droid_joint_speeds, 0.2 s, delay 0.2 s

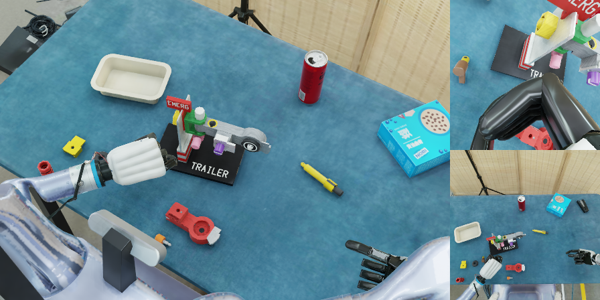R joints 52 -54 -11 -71 -155 43 -171, 357 -266 170, 31 95 4, 39 -8 -91, 43, tips -25 91 118, -43 123 140, -31 76 72, -48 78 65, -63 79 55. L joints 12 -105 -39 -86 -17 -45 -141, 338 171 120, 57 -3 -82, 47 -81 36, 23, tips 9 95 112, 30 114 138, 28 79 84, 44 75 72, 59 76 62. Camera -125 -304 1135, 46 31 -83, 55 -83 0

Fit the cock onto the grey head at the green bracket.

[0.00, 0.00, 0.00, 0.00, 0.00, 0.00, 0.00, 0.53, 0.000, 0.000, 0.000, 0.000, 0.000, 0.000, 0.000, 0.000, 0.000, 0.000, 0.000, 0.000, 0.000, 0.000, 0.000, 0.18, -0.03, 0.02, 0.37, -0.44, -0.53, -0.72, 0.68, 0.000, 0.000, 0.000, 0.000, 0.005, 0.002, 0.000, 0.000, 0.000, 0.000, 0.000, 0.000, 0.000, 0.000, 0.000]
